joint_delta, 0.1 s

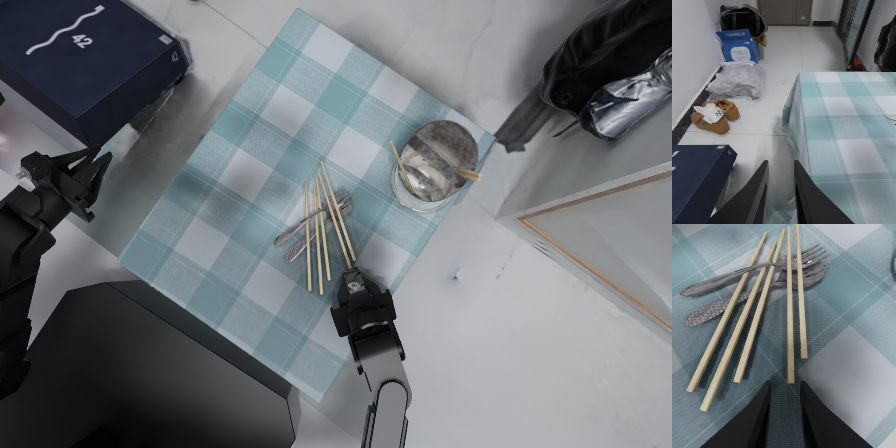R joints -30 42 39 -81 -47 29 42, 485 -216 38, 44 52 -73, 76 -65 0, 21. L joints 3 -5 2 120 6 -1 -54, 443 220 174, 93 -2 -36, -3 -100 0, 19. Camera 486 -180 936, 8 5 -100, 53 -85 0

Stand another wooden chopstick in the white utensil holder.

R497494503510508504493501 L500500500500500500500501
